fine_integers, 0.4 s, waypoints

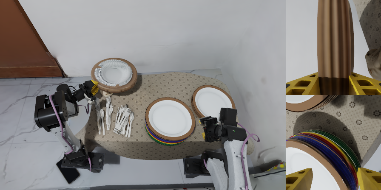R 167 -286 128, 43 22 -88, -83 -29 -48, 54. L 381 288 138, 69 -72 -8, -7 4 -100, 29. Camera -159 19 965, 51 1 -86, 5 -100 2
16704,-28576,12847,-21971,15314,-3197,5386,38079,28834,13839,-7689,18494,-17250,2934

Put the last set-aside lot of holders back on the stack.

23041,-37517,9481,-17602,21279,-5351,5438,38079,28830,13834,-7680,18508,-17267,0
